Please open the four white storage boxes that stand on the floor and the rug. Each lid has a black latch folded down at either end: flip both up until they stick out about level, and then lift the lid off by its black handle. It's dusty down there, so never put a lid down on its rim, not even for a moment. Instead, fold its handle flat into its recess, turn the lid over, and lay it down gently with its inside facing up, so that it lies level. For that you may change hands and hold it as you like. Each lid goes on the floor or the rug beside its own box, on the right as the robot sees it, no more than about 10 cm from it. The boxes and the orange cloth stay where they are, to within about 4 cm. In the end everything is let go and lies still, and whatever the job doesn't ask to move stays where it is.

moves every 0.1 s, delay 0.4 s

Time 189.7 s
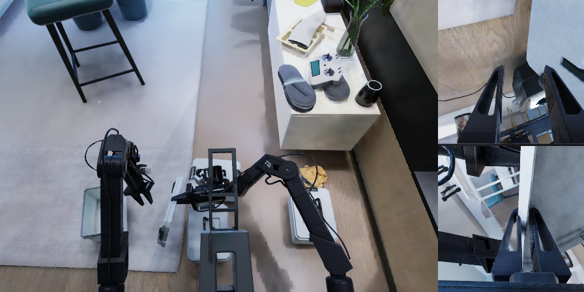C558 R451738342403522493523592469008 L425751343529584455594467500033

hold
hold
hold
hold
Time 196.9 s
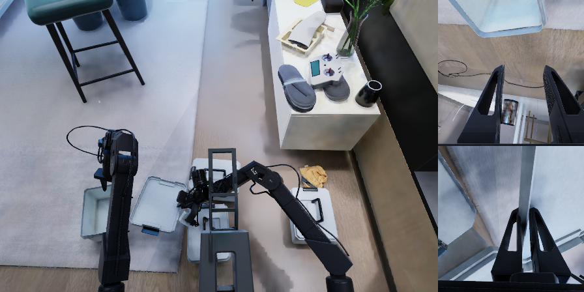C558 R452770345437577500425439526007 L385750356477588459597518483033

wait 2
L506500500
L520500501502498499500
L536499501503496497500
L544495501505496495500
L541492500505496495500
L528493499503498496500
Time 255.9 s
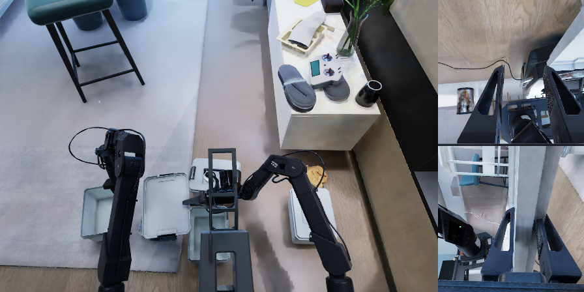C558 R462743341402515492516598492019 L408737341513585448599488506033

hold
hold
hold
L505501500
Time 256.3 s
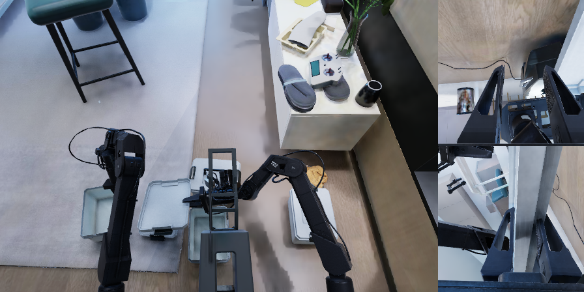C558 R462744341402516492518593468019 L408737341513585448599488506033

L511503500
L515503499500501501500
L516502500
L516502500
L515503500501502500500
L510502499
L510501500
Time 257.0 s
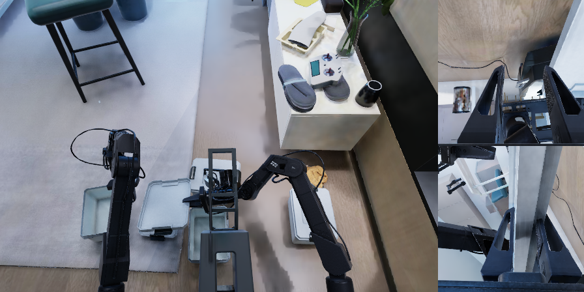C558 R462744341402516492518593468019 L413739341512585448599491508033

L509502499
L510502500
L509502500500501500500
L508502500
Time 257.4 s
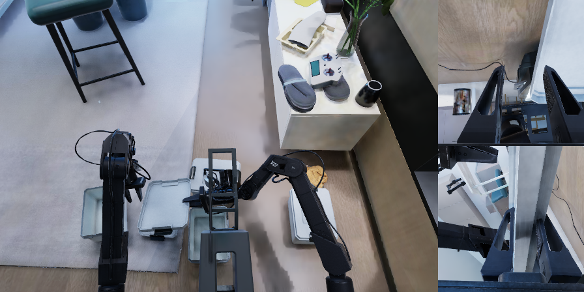C558 R462744341402516492518593468019 L417740341511585449599491508033

L509502499
L506502499
L504502499
L503503498
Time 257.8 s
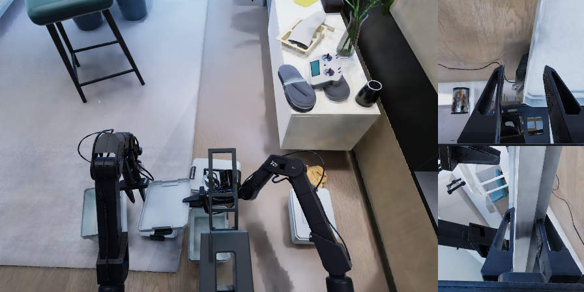C558 R462744341402516492518593468019 L420741341511585448599492508033

L503504497
L503504498
L501504498
L500503498
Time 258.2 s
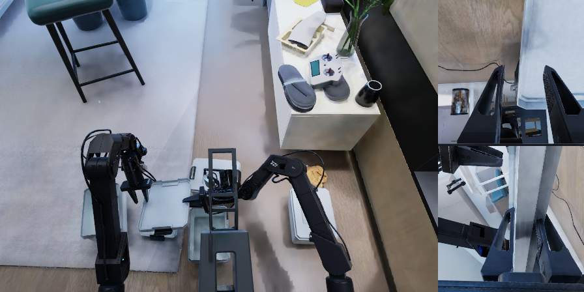C558 R462744341402516492518593468019 L422742341511585449599492507033

L500503497
L500503497
L500503497
L500503498
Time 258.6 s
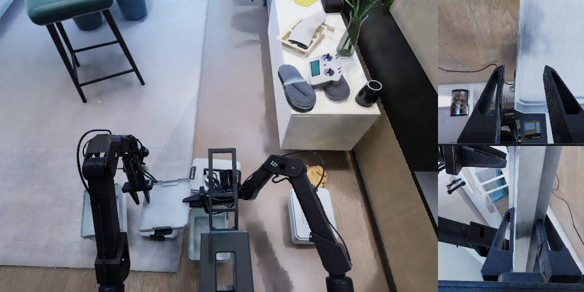C558 R462744341402516492518593468019 L423744340511585449599491507033

L500503498
L500503498
L500503498
L500503498
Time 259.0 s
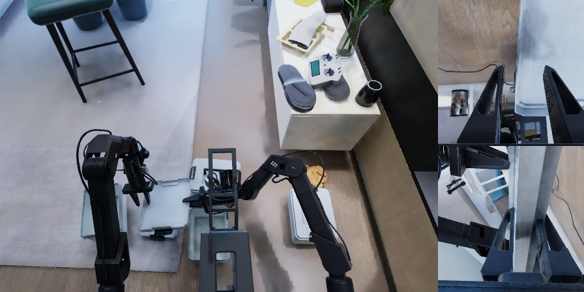C558 R462744341402516492518593468019 L423745339511585449599491507033

L500504498
L499504497
L499503498
L499501499499501501467
